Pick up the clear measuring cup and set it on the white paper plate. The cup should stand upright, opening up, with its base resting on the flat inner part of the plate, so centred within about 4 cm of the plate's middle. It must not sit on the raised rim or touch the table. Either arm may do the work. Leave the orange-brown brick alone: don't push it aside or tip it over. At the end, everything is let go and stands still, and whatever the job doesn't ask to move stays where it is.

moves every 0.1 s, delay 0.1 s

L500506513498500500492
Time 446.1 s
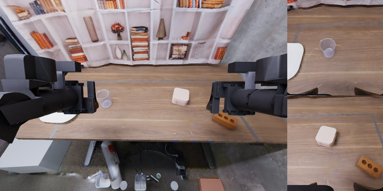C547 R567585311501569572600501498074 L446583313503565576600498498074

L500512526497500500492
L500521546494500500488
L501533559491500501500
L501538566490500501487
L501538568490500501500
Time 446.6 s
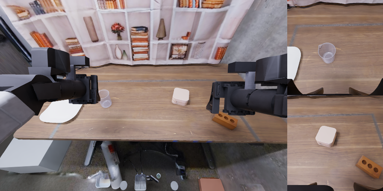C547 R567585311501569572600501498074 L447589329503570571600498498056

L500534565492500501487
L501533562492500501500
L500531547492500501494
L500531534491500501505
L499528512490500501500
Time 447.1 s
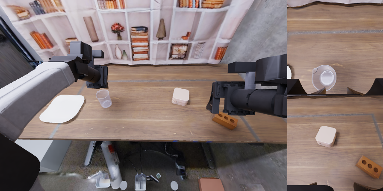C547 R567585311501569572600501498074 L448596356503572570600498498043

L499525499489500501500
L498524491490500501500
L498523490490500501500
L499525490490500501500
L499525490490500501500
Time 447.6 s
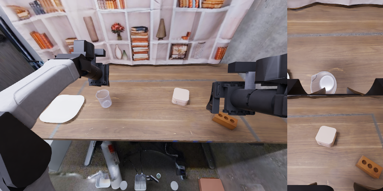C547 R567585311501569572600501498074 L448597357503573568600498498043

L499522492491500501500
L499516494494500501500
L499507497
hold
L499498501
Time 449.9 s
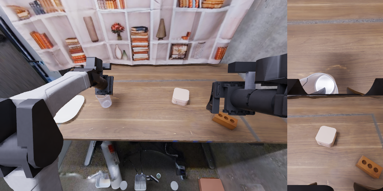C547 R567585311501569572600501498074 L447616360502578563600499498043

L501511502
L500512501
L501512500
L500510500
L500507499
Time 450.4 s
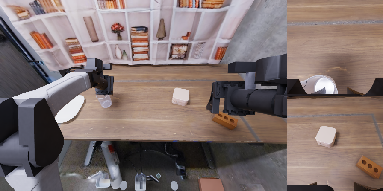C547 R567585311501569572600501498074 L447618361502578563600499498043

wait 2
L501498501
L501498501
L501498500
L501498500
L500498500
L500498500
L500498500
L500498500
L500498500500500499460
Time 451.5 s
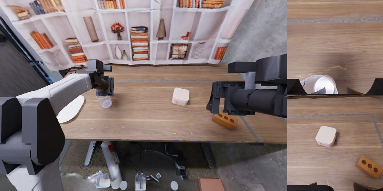C547 R567585311501569572600501498074 L447619361502578563600499498043

L500498500500500499460
L500498500500500500471
L500498500500499500493
L500498500
hold
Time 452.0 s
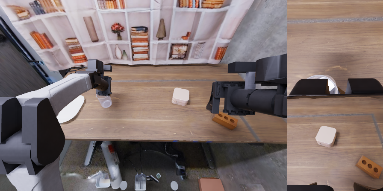C547 R567585311501569572600501498074 L447619361502578563600499498004

hold
hold
hold
hold
L500498500
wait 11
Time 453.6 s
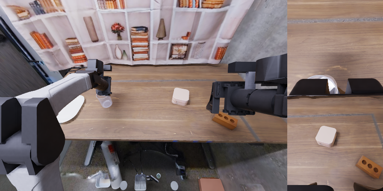C547 R567585311501569572600501498074 L447618361502578562600499498004

hold
L499487500
L497475500
L490457500501498500496
L482448498500497500496
L460456492499492500496
L440469487497487500496
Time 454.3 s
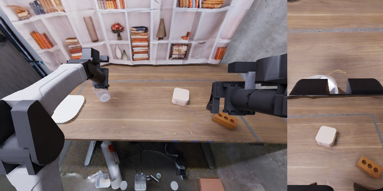C547 R567585311501569572600501498074 L444601364500574567600499501004

L425493481494485499496
L420505479493484499496
L422509483495485499496
L426510487496486499496
L430515492497487499496
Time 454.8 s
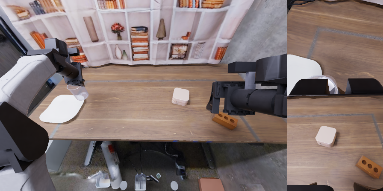C547 R567585311501569572600501498074 L409596358483576563596499527004

L431522493497487499496
L442532493496489499496
L451538494496490499496
L466538499497494499496
L476535503500496500496
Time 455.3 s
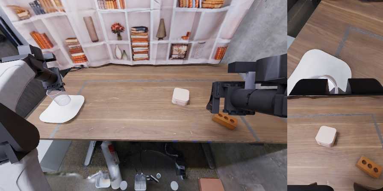C547 R567585311501569572600501498074 L388604355475579556591499541004

L486526506
L491520506
L494513506
L494511506
L495512504
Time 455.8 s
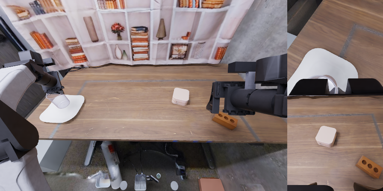C547 R567585311501569572600501498074 L386607355474578557591499542004

L495513504
L496513502
L497510501
L498507501
L499504501
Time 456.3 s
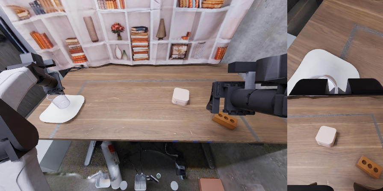C547 R567585311501569572600501498074 L385610356474578557590499543004

hold
hold
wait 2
L501507499
L501514499
L501518499
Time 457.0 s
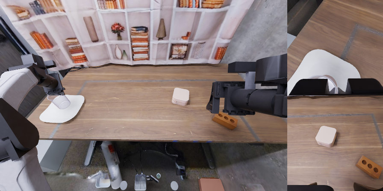C547 R567585311501569572600501498074 L385613356474578557590499543004

L500515500
L499507504
L498503505503500501496
L499500503
hold
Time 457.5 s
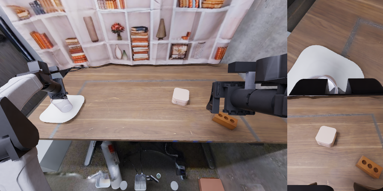C547 R567585311501569572600501498074 L385618356474578557590499543004

hold
hold
hold
hold
L501500498
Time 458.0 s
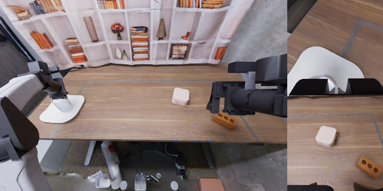C547 R567585311501569572600501498074 L385618357474578557590499543004

L501500498
L501500498
L501500498
L501500498
L501500498
L501500498
L501500498499500500534
L501499498499500500534
L500499498499500500529
L500494501501501501507
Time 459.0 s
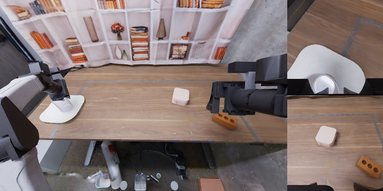C547 R567585311501569572600501498074 L385620356474579556590499543040

L501486498
L503479494
L506466486
L509453480
L511440476
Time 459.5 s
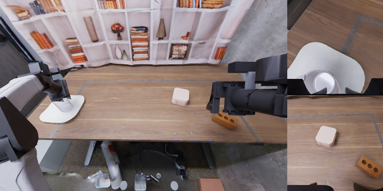C547 R567585311501569572600501498074 L387615352475580555590499543038

L511434474503500502500
L511442475
L511452476
L507468484
L504476491
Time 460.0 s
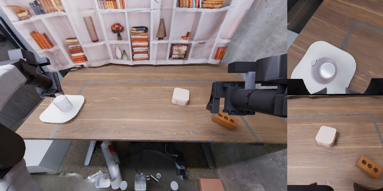C547 R567585311501569572600501498074 L391601344475580555590499543038

L501479497
L500478501504501502500
L499477502505501502500
L499476503505501503500
L498477503505500503500
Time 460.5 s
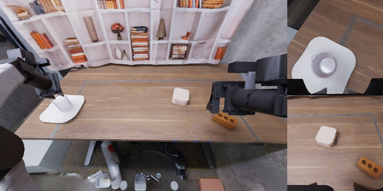C547 R567585311501569572600501498074 L391600343475580554590499543038

L499481502504500502500
L499489501
hold
L500506499
L500507499
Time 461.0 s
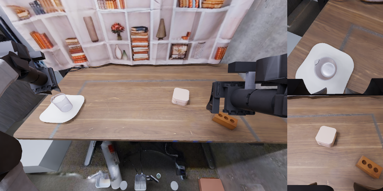C547 R567585311501569572600501498074 L391594344474577558590499543038

L500507499
L500507500
L500506500
L500506500
L500506500
L500506500
L500506500
L500506500
L500506500
L500506500
L500505500
L500505500
L500505500
L500505500
L500505500
L500505500
L500504500
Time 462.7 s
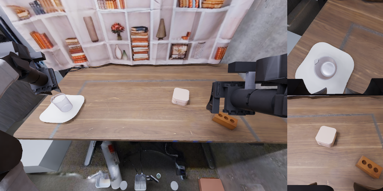C547 R567585311501569572600501498074 L391595344474577558590499543038

done
